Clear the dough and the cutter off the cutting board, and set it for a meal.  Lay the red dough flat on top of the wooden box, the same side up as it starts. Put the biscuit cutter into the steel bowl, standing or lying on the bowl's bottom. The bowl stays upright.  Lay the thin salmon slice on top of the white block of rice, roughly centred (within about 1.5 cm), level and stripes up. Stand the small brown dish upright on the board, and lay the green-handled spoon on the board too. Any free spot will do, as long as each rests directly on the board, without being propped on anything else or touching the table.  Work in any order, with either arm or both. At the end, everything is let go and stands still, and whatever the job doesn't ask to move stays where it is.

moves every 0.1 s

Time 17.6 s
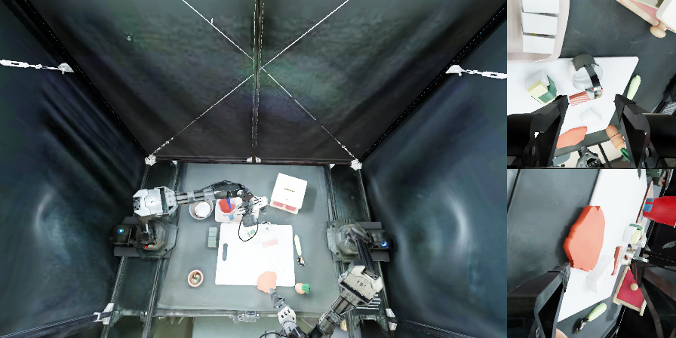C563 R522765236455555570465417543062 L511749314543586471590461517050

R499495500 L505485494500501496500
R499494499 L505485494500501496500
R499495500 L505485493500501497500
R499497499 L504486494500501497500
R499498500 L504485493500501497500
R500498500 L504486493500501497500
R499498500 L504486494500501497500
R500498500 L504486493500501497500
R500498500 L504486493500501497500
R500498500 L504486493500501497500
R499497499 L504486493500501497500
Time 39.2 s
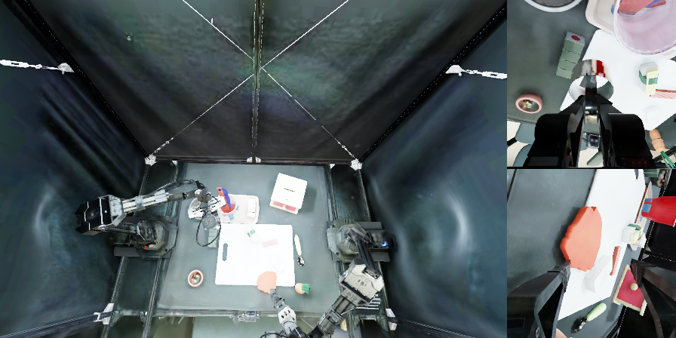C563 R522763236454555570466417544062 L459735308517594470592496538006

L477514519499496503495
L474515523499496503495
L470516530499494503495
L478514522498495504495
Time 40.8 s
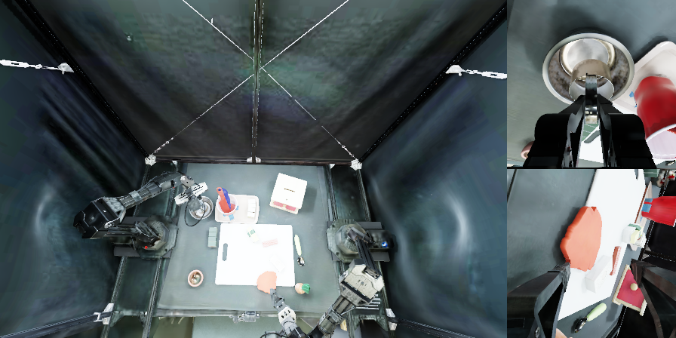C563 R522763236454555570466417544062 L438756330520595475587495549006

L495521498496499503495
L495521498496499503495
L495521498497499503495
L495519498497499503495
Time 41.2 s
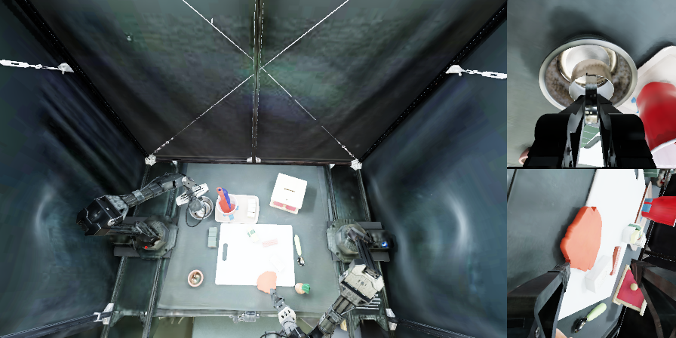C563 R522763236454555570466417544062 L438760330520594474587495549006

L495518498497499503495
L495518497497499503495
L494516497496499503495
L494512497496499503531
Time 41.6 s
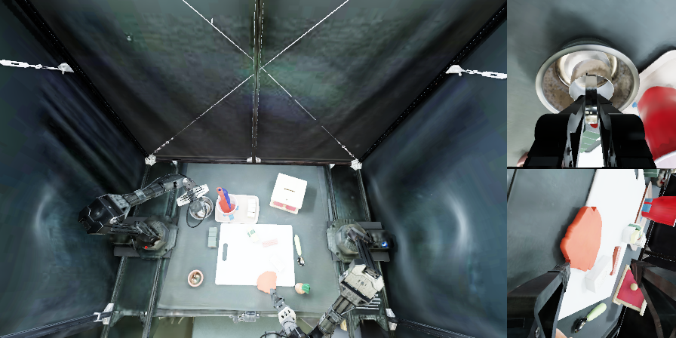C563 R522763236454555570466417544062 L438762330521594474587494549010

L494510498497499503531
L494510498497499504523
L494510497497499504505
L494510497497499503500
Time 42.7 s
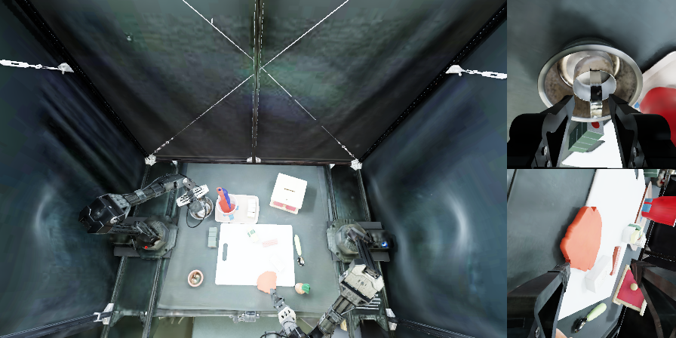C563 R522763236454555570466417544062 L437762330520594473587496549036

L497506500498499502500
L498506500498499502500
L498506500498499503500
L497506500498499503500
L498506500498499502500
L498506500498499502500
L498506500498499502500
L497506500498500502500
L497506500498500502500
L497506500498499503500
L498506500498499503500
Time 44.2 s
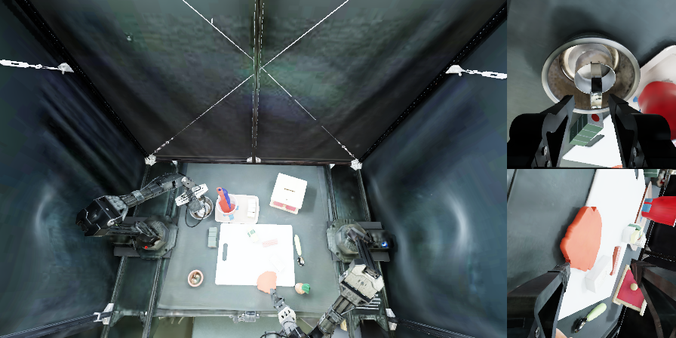C563 R522763236454555570466417544062 L437757329520594473586496550036

L498463487498492502500
L498477474498487501500
L499494464497483501500
L498506473497488502500
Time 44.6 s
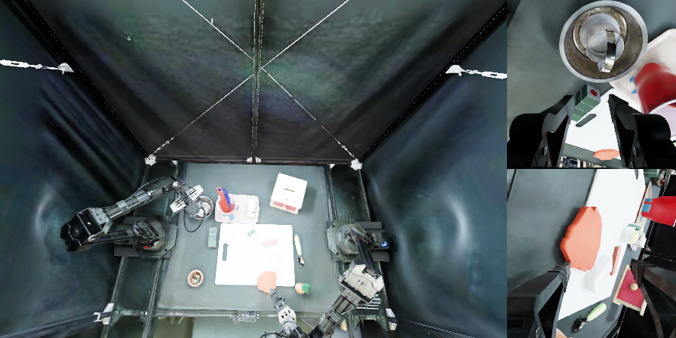C563 R522763236454555570466417544062 L437748321526594477577494564036

L498511472497488502500
L497513467496483502500
L497513459496481501500
L497514457497480501500
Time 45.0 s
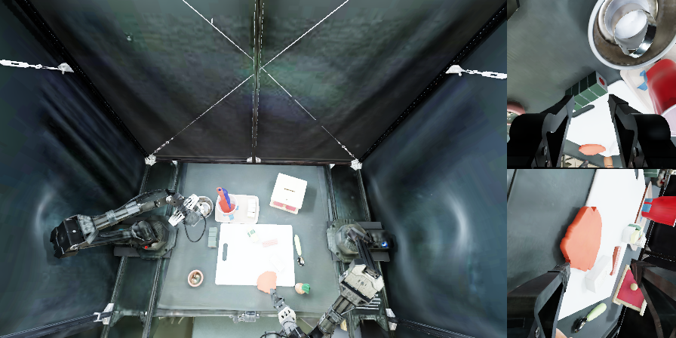C563 R522763236454555570466417544062 L437749309534592482560494580036

L497515458497480502500
L496514459498481502500
L497514461499481502500
L497514461500482502500
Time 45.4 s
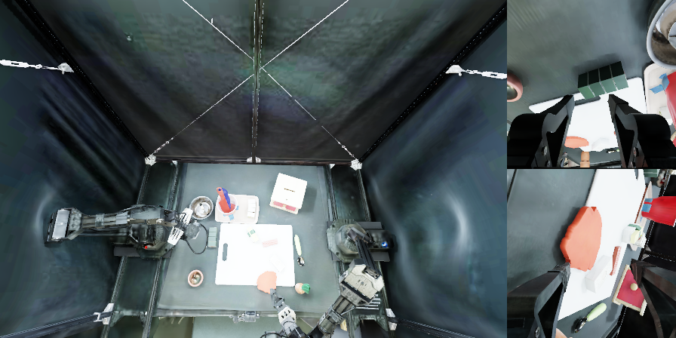C563 R522763236454555570466417544062 L437750294540591488535498594036

L497514461501483502500
L497514462502483502500
L498515463503483501500
L499517464504483502500
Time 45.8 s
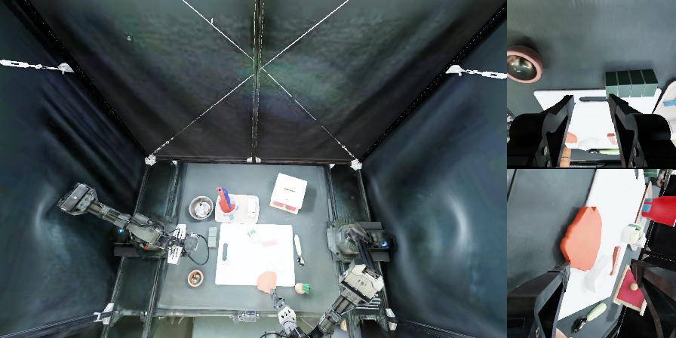C563 R522763236454555570466417544062 L435753279542590494507503600036

L499519465505484501500
L501518468505485501500
L503513478505491500500
L504512483505492500500
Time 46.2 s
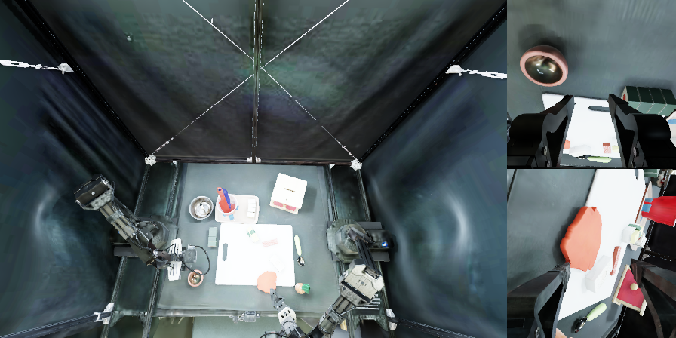C563 R522763236454555570466417544062 L434757268542591502488504599036

L504513485504491500500
L502513484504493501500
L502511487504494500500
L503510491505495500500
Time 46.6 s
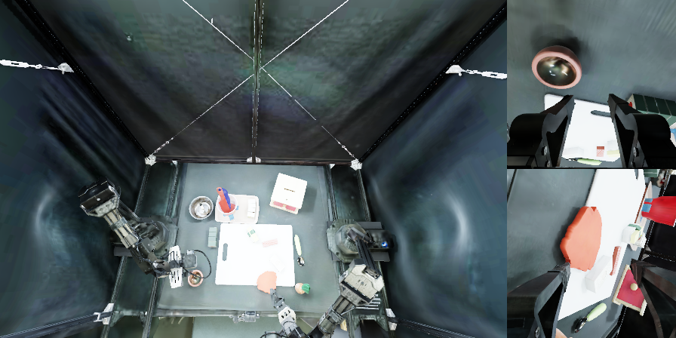C563 R522763236454555570466417544062 L434759262541591506477504597036

L503509492505497500500
L503509493504497501500
L502510494504497501500
L502509494504497500500
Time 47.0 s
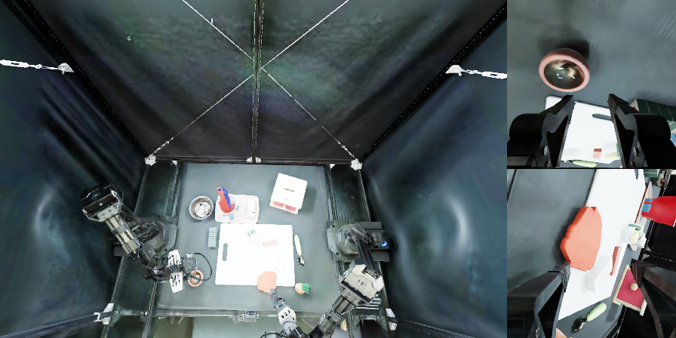C563 R522763236454555570466417544062 L434761259541591509472504596036

L502509494504497500500
L502508496504499500500
L502507500504500500500
L502505500503501500500
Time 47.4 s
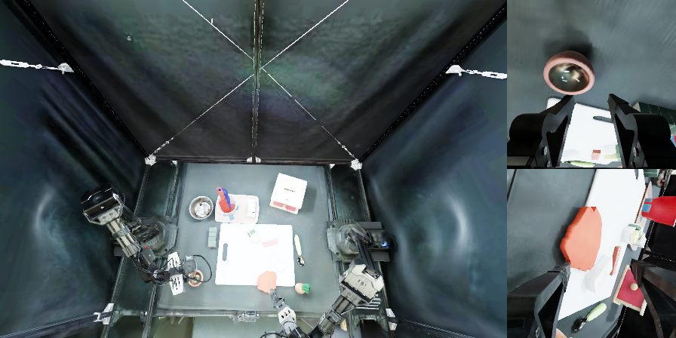C563 R522763236454555570466417544062 L434761258541591510470503595036

L503505501503501500500
L502505501504501501500
L502506501504501501500
L502506502503501500500
L502506502503500500500
L502506503504501501500
L502506503504501501500
L502506502504501501500
L502506503504500500500
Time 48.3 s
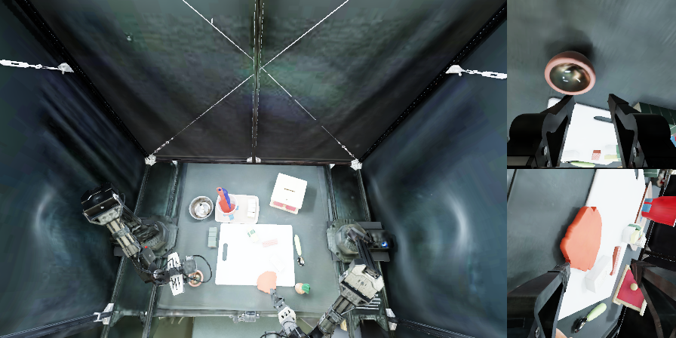C563 R522763236454555570466417544062 L434761258541591509470504595036

L502505502504501500500
L502505502504501500500
L502506502504501501500
L502506502504501501500
L503514500503501500500
L503522498503501500500
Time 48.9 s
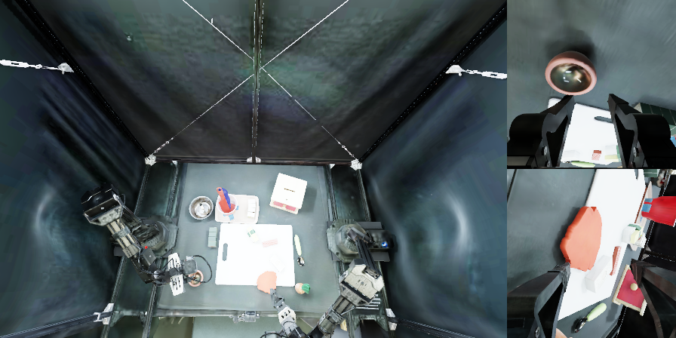C563 R522763236454555570466417544062 L435762257541591509469504595036

L503528499504501501500
L501530503505501501500
L499531506505501501500
L498531508505502501500
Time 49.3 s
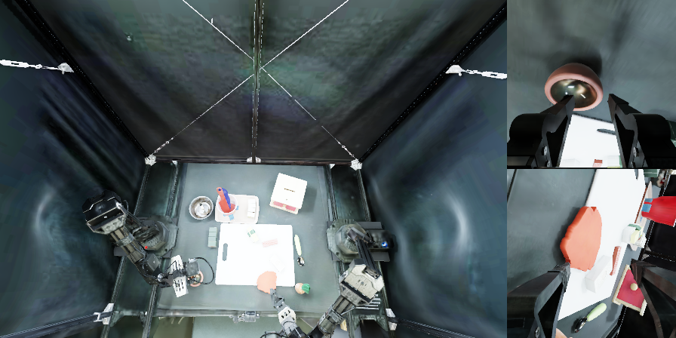C563 R522763236454555570466417544062 L436770256541591510469504595036

L498522507504502501465
L497515507504502501465
L498510507505501501479
L498509507505501502492
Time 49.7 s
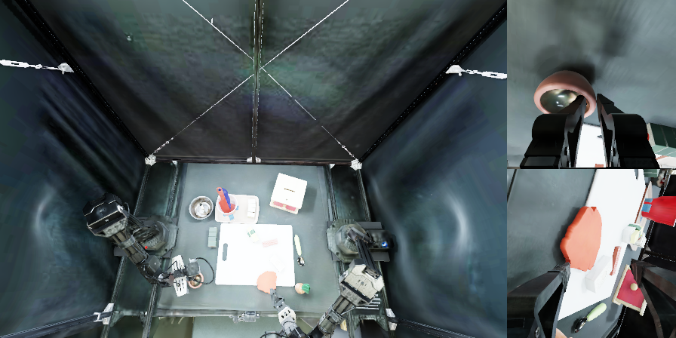C563 R522763236454555570466417544062 L436772256542590509469505595009

L498509506504501502492
L498509506504501502492
L499495504504501501492
L500481502504501501492
L501475501504501501492
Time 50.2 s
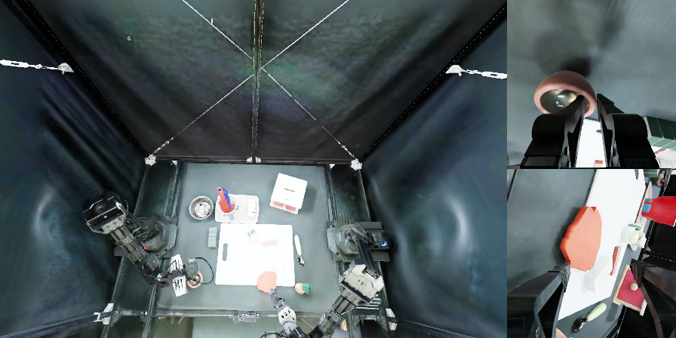C563 R522763236454555570466417544062 L435768256541591510470503595009

L501475500503501501492
L501486501503500501492
L501496501503500500492
L502503501503501500492
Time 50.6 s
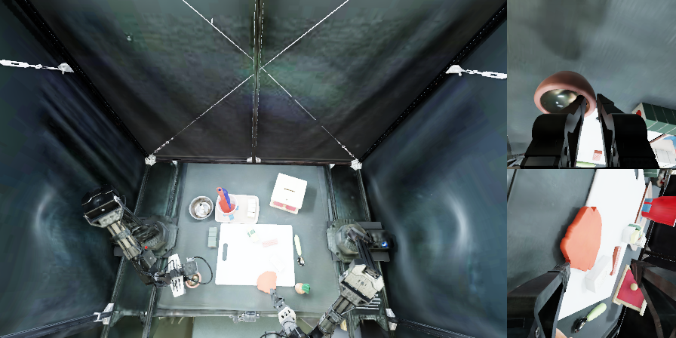C563 R522763236454555570466417544062 L435762256541591510469503595009

L502504500503501500492
L502504500503501500492
L502505501503501500492
L502504500503501500492
L502504500503501500492
L502504500503501500492
L502505501503501500492
L503504500503501500492
L502504500503501500492
L502505501503501500492
L502505501503501500492
L516503503503501500492
L529503506503501500492
L541504510503499500492
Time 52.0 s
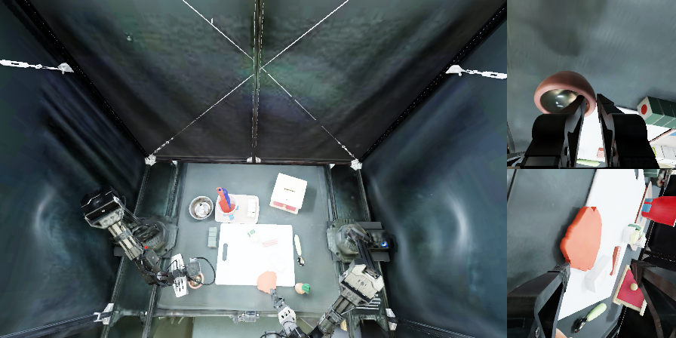C563 R522763236454555570466417544062 L440761257541591509471503596009

L544505513503498501492
L545505512503499501492
L531505509
L531506508
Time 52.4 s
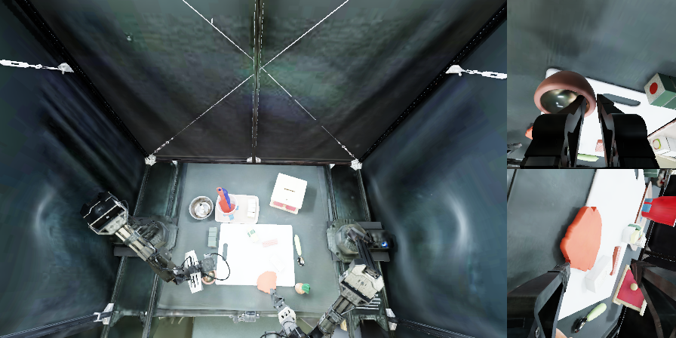C563 R522763236454555570466417544062 L453761260541591511470502595009

L535506508
L543505511
L532505510
L532508510
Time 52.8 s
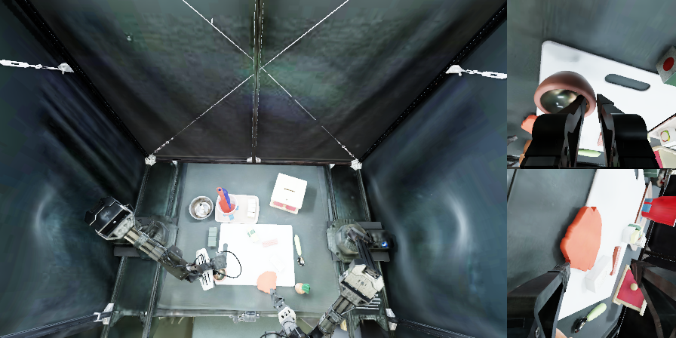C563 R522763236454555570466417544062 L464760262541590511470502595009

L536510510
L536510511
L528517510
L519523507
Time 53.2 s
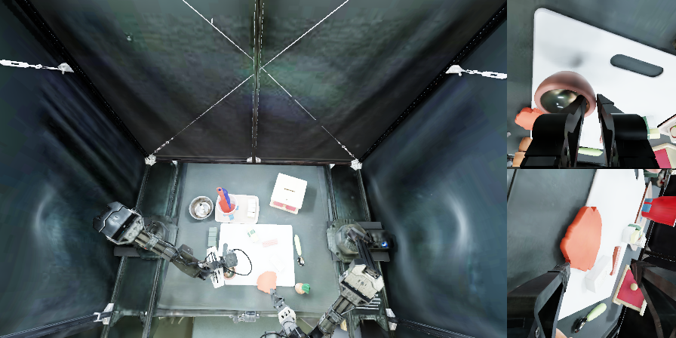C563 R522763236454555570466417544062 L473762264541590511470502595009

L513522505
L509520505
L506519505
L505519505
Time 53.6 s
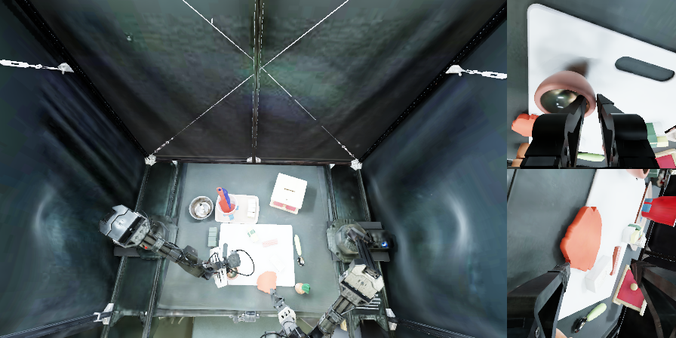C563 R522763236454555570466417544062 L476767264541590511471502596009

L502518506
L501518507
L500516507503500502524
L498513508503500502524
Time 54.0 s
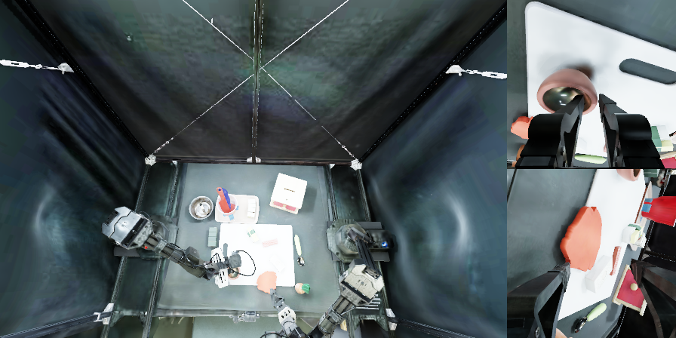C563 R522763236454555570466417544062 L477769264542590511471502596021

L498511508502500502518
L498511508502500502500
L498511507502500502500
L498511507503499502500
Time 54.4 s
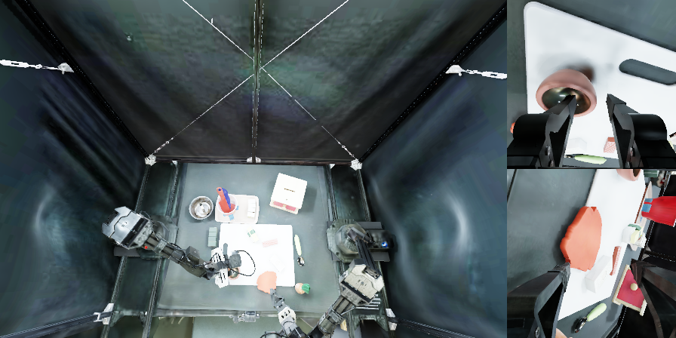C563 R522763236454555570466417544062 L477770264543590510471503596032

L497511508503499502500
L498507505503500503500
L498504502503500503500
L499504502502500502500
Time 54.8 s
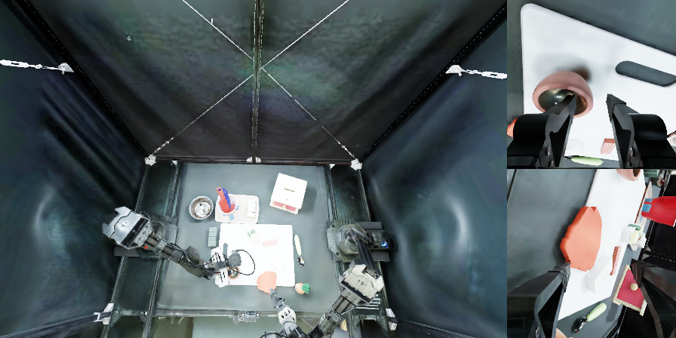C563 R522763236454555570466417544062 L476770265541590512469501595032

L501504501
L502504501
L502504500
L502504501
L502504501
L502504501
L502504501
L502504501
L502504501
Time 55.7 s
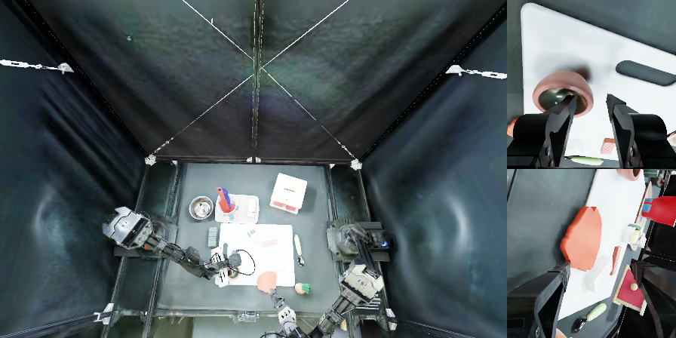C563 R522763236454555570466417544062 L477770265541590512469501595032

L501503501
L501502501
L500502501
hold
L500502501
hold
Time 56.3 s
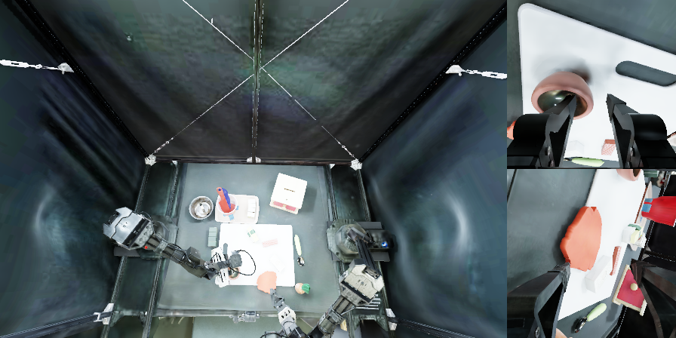C563 R522763236454555570466417544062 L477771265541590512470500595032

hold
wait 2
L501490500
L502479500
L514474498500505496469
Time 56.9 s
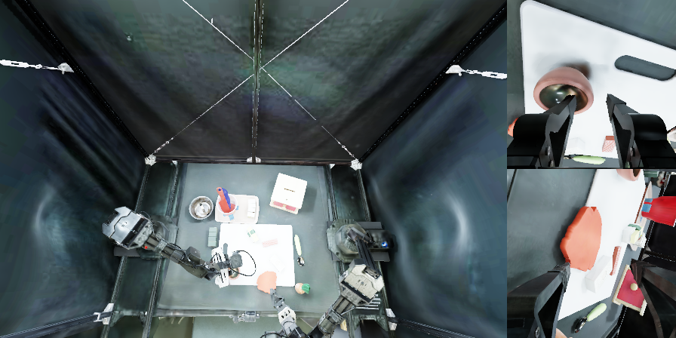C563 R522763236454555570466417544062 L478767264541590513472499596025

L527472495500510491469
L536482495500513488482
L540491495499515487500
L542498496500516487500
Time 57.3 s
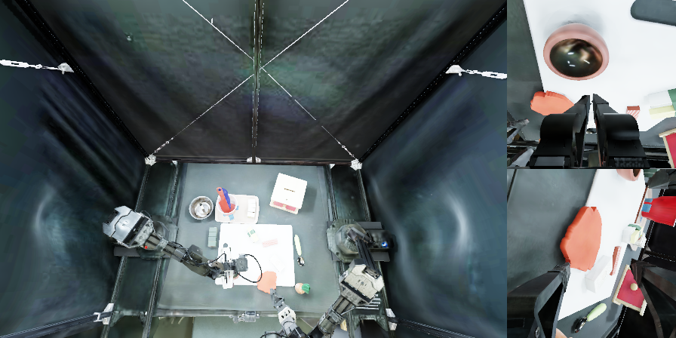C563 R522763236454555570466417544062 L488762262552585506487501599000

L542502496500516488500
L542503495500516488500
L539502495500515488500
L527500497499510491500
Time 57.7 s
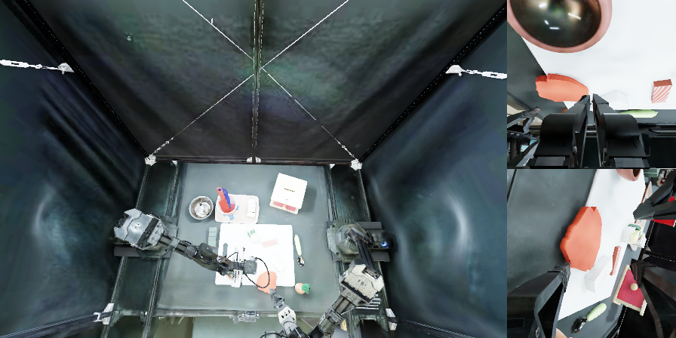C563 R522763236454555570466417544062 L502764261564577495507500600000

L520505498499507494500
L518507497499506495500
L516509498500505495500
L512506499500504496500
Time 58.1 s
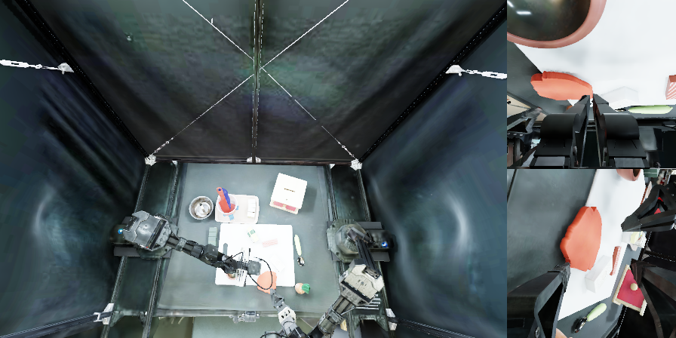C563 R522763236454555570466417544062 L509767259569572489516500599000

L508505500501503497500
L505505501
L503505501
L503505501
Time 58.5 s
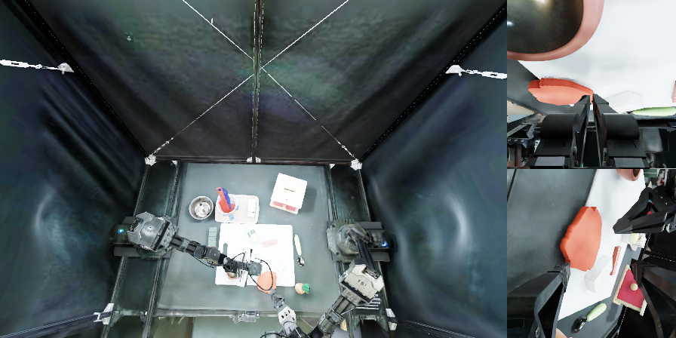C563 R522763236454555570466417544062 L510769259569571488518499598000

L503506501
L503506501
L502503501
L502500502
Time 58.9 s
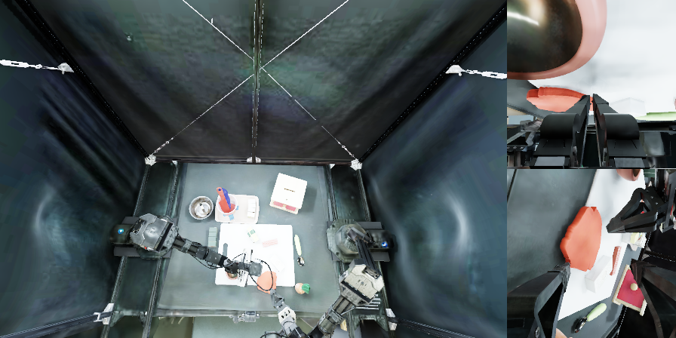C563 R522763236454555570466417544062 L510772259569571488519499598000

L502498502
L502497502
L501497502
L502497502
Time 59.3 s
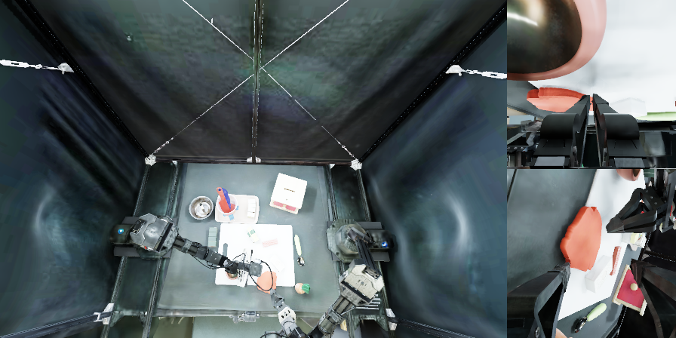C563 R522763236454555570466417544062 L511772259569571488519499598000

L501497502
L502497502
L501497502
L501497502
L501497502
L501497502
L501497502
L501497502
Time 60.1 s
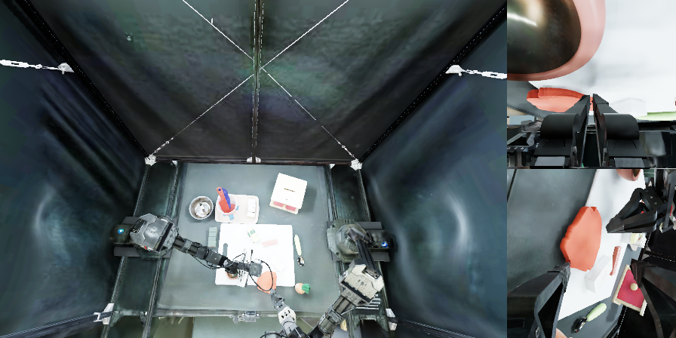C563 R522763236454555570466417544062 L511772259569571488519498598000

R500506502 L501501501
R501512503 L501506500
R501516504 L500510499
R502519506 L500512498
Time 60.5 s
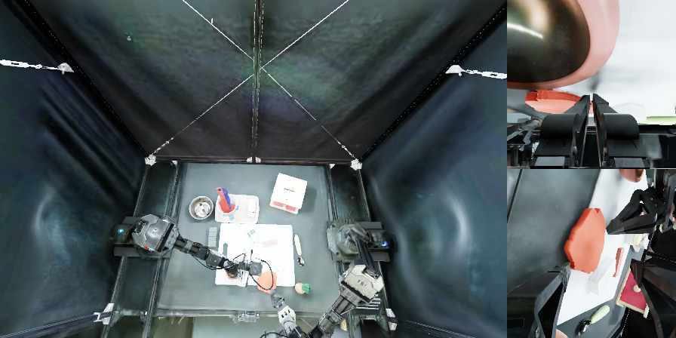C563 R522765236454556569467417545062 L511774259570571488517501599000

R503521508 L499509498
R503521508 L499505499502503500500
R501520508 L499505500
R500519508 L498504499
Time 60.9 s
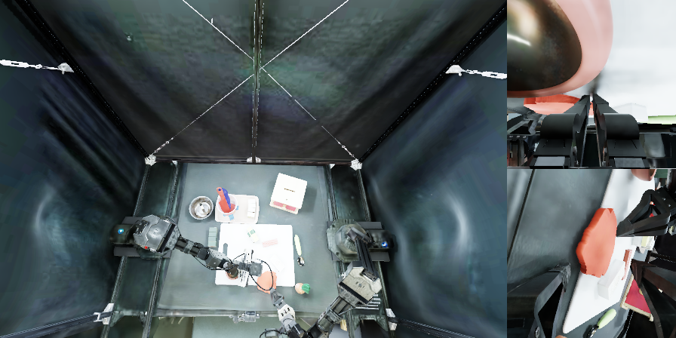C563 R522770237453556569467417545062 L511775259570570487518499598000

R498514512 L498505499
R497511514 L498505499
R495511517 L498505499
R494511520 L497505500
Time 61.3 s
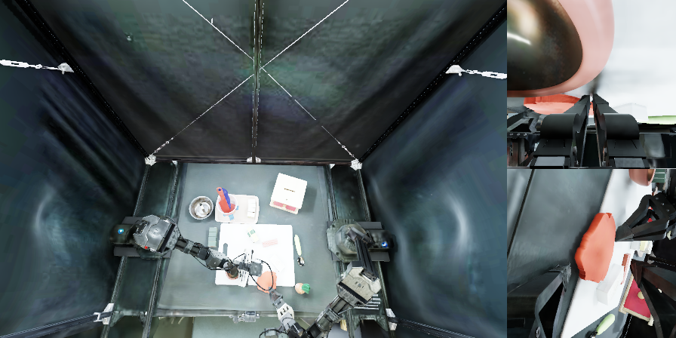C563 R521770238451554568467416543061 L511775259570570487518499598000

R494510521501503498500 L498505500
R494509522500503497500 L498505500
R496507521500503497500 L497505499
R496506520501503497500 L497505499
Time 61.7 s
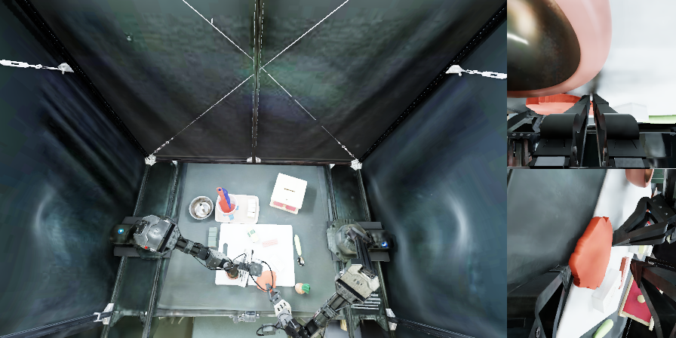C563 R518770241451555568467416544061 L512775258570570487519499598000

R497504519501503497500 L497505500
R498502517501502497500 L497505500
R499500515502502498500 L497505500
R499497515503502499500 L497505500
